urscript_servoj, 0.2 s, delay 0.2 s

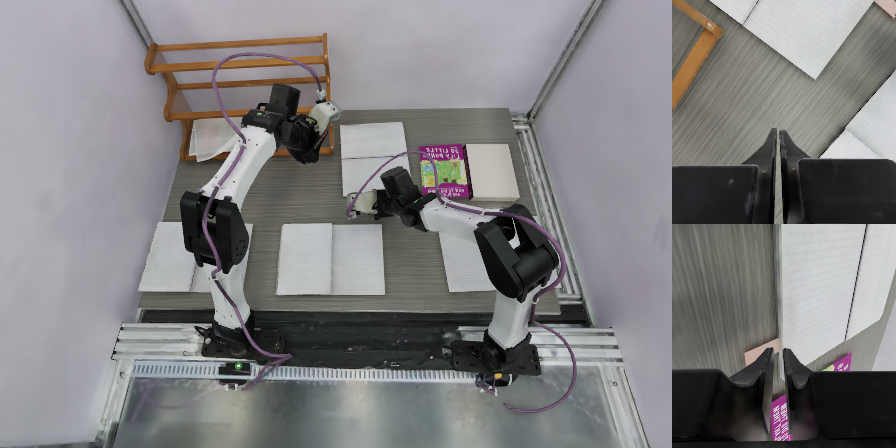R joints 36 109 66 -3 2 -67, 410 -50 58, 57 39 -72, 77 7 64, 7. L joints -14 112 105 -49 22 28, 453 146 184, 42 -49 -76, -75 -66 0, 0. Camera -154 23 949, 47 7 -88, 6 -100 -5
servoj([0.6356, 1.9017, 1.1432, -0.0573, 0.0354, -1.1663]) # right
rq_move(235) # right
servoj([-0.2374, 1.9478, 1.8393, -0.8566, 0.3808, 0.4940]) # left
rq_move(255) # left

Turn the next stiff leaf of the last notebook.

servoj([0.6725, 1.9852, 1.0738, 0.2465, 0.1153, -1.1892]) # right
rq_move(238) # right
